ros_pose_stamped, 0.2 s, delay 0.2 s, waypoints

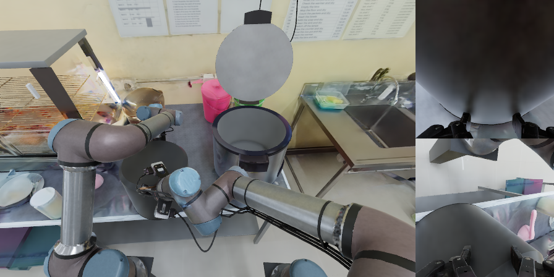R 248 223 240, 26 54 -80, -8 84 54, 59. L 538 284 68, -65 -11 -75, -19 98 2, 61. Camera -85 -9 916, 69 3 -72, 4 -100 0
right_pose: {position: {x: 0.2480, y: 0.2228, z: 0.2397}, orientation: {x: -0.003, y: 0.949, z: 0.284, w: 0.140}}
right_gripper: {position: 0.0594}
left_pose: {position: {x: 0.5376, y: 0.2838, z: 0.0678}, orientation: {x: 0.091, y: -0.931, z: 0.023, w: 0.354}}
left_gripper: {position: 0.0607}

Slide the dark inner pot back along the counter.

right_pose: {position: {x: 0.2191, y: 0.2173, z: 0.2422}, orientation: {x: -0.005, y: 0.945, z: 0.288, w: 0.155}}
right_gripper: {position: 0.0598}
left_pose: {position: {x: 0.5062, y: 0.2766, z: 0.0702}, orientation: {x: 0.088, y: -0.930, z: 0.022, w: 0.356}}
left_gripper: {position: 0.0603}
